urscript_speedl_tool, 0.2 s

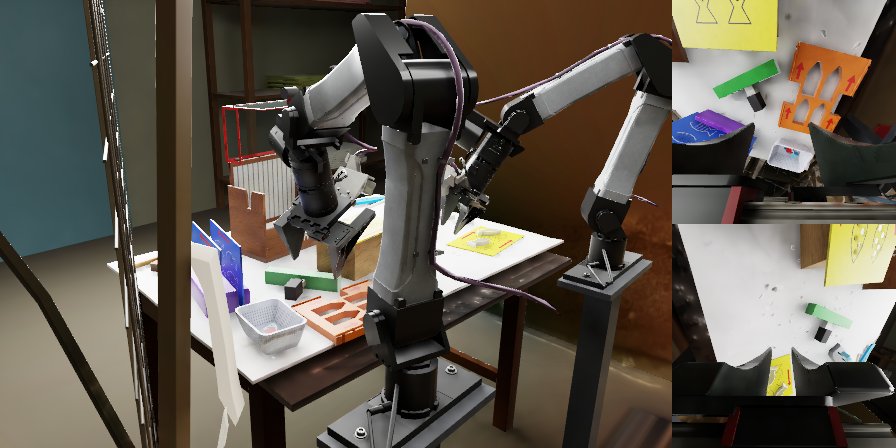R 233 351 1080, -53 85 -3, -65 -38 66, 31. L -32 336 853, 16 90 40, 78 13 -61, 86. Camera 427, 0 31 95, 100 1 0

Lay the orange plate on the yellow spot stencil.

speedl(in_tool([-0.284, 0.005, -0.057, 0.29, -0.14, 0.88]), a=5) # right
rq_move(150) # right
speedl(in_tool([0.004, 0.140, 0.116, -0.33, 0.21, 0.28]), a=5) # left
rq_move(0) # left
